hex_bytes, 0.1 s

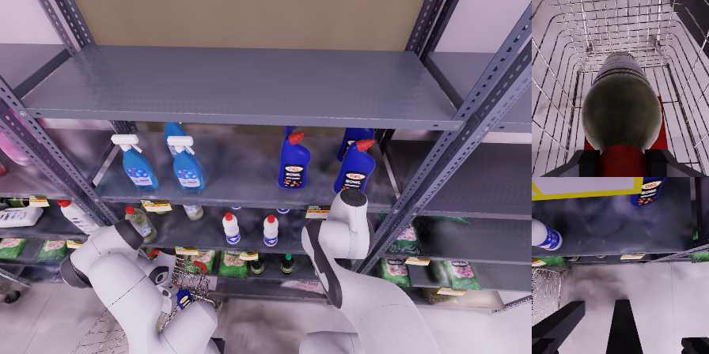R 228 831 405, 0 100 4, 100 0 -8, 78. L -524 1284 279, -27 61 -74, 94 -1 -35, 29. Camera 1149, 0 76 65, 100 0 0

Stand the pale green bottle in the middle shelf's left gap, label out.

8008008008008008000007948197B47CB7E07DDFFF
